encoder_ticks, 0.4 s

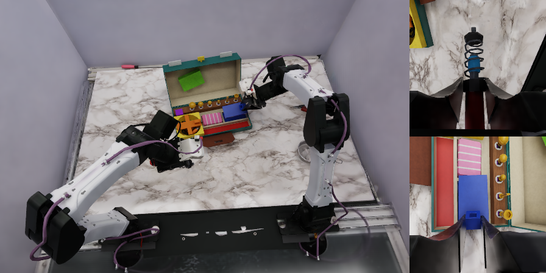R joints 7 125 101 -54 -51 -95, 446 -136 86, 2 79 -61, 95 17 25, 22. L joints -36 71 56 -54 13 45, 198 146 127, 15 -39 -91, -99 -13 -11, 33. Camera -127 40 890, 48 -1 -88, -5 -100 -2
2132,3467,3194,1429,1463,970,22,1635,2857,2691,1436,2200,2563,33

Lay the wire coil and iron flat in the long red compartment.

2158,3440,3141,1505,1563,1024,0,1635,2857,2691,1436,2200,2563,0
